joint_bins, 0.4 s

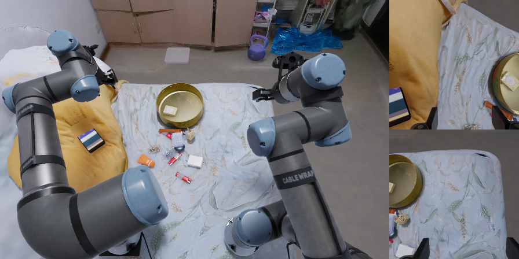R joints -72 -53 -109 -78 82 16, 374 -308 476, 51 2 -86, 0 -100 -3, 87. L joints -62 -76 -105 -72 81 -1, 492 319 392, 33 0 -94, 44 -89 15, 65. Camera -133 -48 1048, 55 0 -83, 1 -100 0

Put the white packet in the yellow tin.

128 128 128 128 128 128 254 156 163 121 107 112 191 190
